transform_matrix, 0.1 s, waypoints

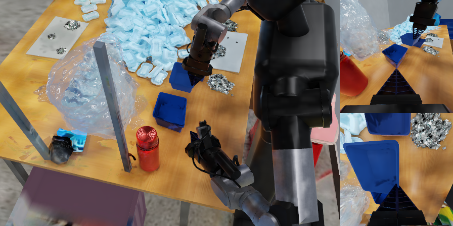R 295 -190 116, 13 0 -99, -99 3 -13, 2. L 250 55 115, 59 -76 -27, -79 -61 0, 0. Camera 147 784 1139, 16 -61 -78, -97 -25 0
right matrix: -0.034 -0.990 0.134 0.295 -0.999 0.034 -0.003 -0.190 -0.002 -0.134 -0.991 0.116; gripper: 0.002
left matrix: 0.164 -0.791 0.589 0.250 -0.213 -0.611 -0.762 0.055 0.963 0.000 -0.268 0.115; gripper: 0.000

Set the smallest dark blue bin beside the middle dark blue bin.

right matrix: -0.027 -0.992 0.126 0.292 -1.000 0.026 -0.004 -0.193 0.001 -0.126 -0.992 0.076; gripper: 0.000
left matrix: 0.166 -0.788 0.592 0.250 -0.206 -0.615 -0.761 0.055 0.964 0.004 -0.265 0.115
